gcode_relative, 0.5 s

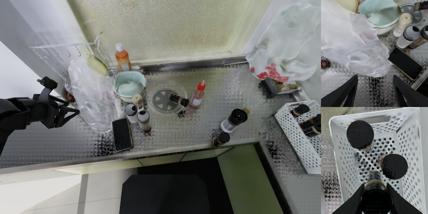R 428 -607 114, 35 -1 -94, 0 -100 1, 35. L 461 341 201, 53 -37 -77, -57 -82 0, 56. Base. Camera 218 25 639, 49 0 -87, 0 -100 0

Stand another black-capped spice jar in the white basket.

T1 G91 G1 X-0.5 Y0.2 Z-10.9 A0.1 B0.2 C-0.1 S0.0
T2 G91 G1 X0.0 Y0.0 Z0.0 A0.0 B0.0 C0.0 S55.8
